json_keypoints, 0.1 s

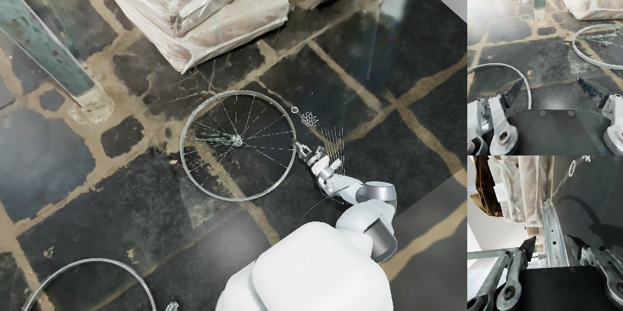R 420 -458 95, 98 11 -14, -13 -12 -98, 62. L 171 389 295, 80 -14 -58, -16 -99 2, 101. Camera 133 76 1453, 27 -17 -95, -54 -84 0
{"right": {"points": [301.5, -472.0, 112.0, 424.8, -453.5, 135.1, 414.2, -463.0, 54.6]}, "left": {"points": [75.0, 405.7, 364.9, 161.4, 329.3, 295.8, 180.4, 449.2, 293.7]}}

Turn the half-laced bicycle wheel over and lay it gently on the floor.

{"right": {"points": [268.2, -486.7, 118.4, 392.7, -467.1, 150.3, 379.7, -478.8, 52.1]}, "left": {"points": [74.8, 405.8, 364.7, 161.3, 329.4, 295.7, 180.3, 449.3, 293.6]}}
